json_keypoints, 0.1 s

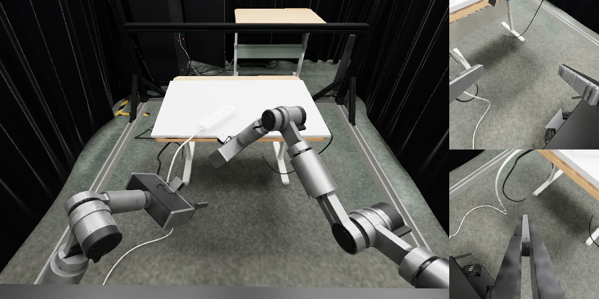R 652 31 76, 39 43 -82, 74 -68 -1, 0. L 492 100 83, 53 -47 -71, -66 -75 0, 92. Base. Head 0 45. Camera 142 0 626, 71 1 -71, 1 -100 -1
{"right": {"points": [605.8, -19.8, 174.2, 644.8, 38.1, 76.0, 659.5, 24.5, 75.9]}, "left": {"points": [428.8, 156.4, 168.4, 454.9, 58.2, 83.5, 529.3, 141.8, 83.5]}, "base": [0.0, 0.0, 0.000], "head": [0.000, 0.784]}

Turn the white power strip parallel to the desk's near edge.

{"right": {"points": [605.8, -19.9, 174.0, 644.7, 37.8, 75.8, 659.4, 24.2, 75.6]}, "left": {"points": [428.8, 156.5, 168.4, 455.1, 58.3, 83.6, 529.4, 142.1, 83.5]}, "base": [9.7, -0.4, 0.001], "head": [0.000, 0.783]}
